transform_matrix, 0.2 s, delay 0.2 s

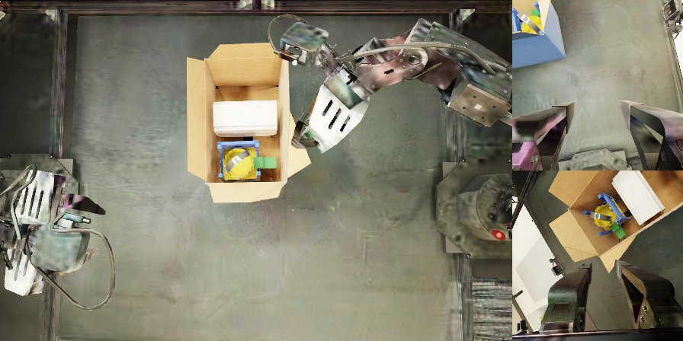R 102 -69 263, -26 48 -84, 74 -47 -49, 29. L -43 235 259, -8 -47 -88, -99 17 -1, 49. Camera -11 -10 848, 10 1 -99, 1 -100 -1
right matrix: 0.628 0.735 -0.256 0.102 0.743 -0.466 0.480 -0.069 0.234 -0.492 -0.839 0.263; gripper: 0.029
left matrix: -0.154 -0.985 -0.076 -0.043 -0.868 0.171 -0.466 0.235 0.472 -0.006 -0.881 0.259; gripper: 0.049

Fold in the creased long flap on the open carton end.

right matrix: 0.819 0.515 -0.255 0.086 0.544 -0.553 0.631 -0.093 0.183 -0.655 -0.733 0.241; gripper: 0.028
left gripper: 0.050
